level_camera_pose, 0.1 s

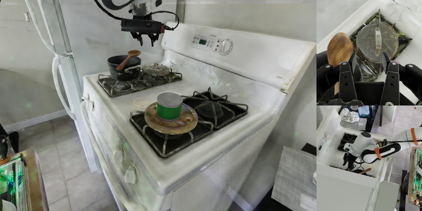R -47 151 793, 10 83 55, 98 0 -18, 51. Camera 354, 2 53 84, 100 -4 0
R488538448510583555598500482051

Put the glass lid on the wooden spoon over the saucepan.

R498553458509585552599500483051
